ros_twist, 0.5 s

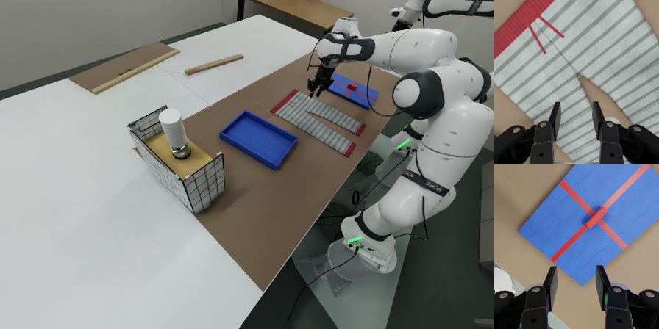R 410 -421 265, 0 0 -100, 76 -65 0, 40. L 551 14 124, 0 1 -100, -55 -83 -1, 40. Camera 264 981 717, 32 -49 -81, -74 -66 11

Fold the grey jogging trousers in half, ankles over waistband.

right_twist: {linear: {x: -0.071, y: -0.114, z: 0.048}, angular: {x: -0.01, y: 0.00, z: -0.37}}
right_gripper: {position: 0.040}
left_twist: {linear: {x: -0.051, y: -0.103, z: -0.045}, angular: {x: 0.01, y: -0.01, z: 0.46}}
left_gripper: {position: 0.040}
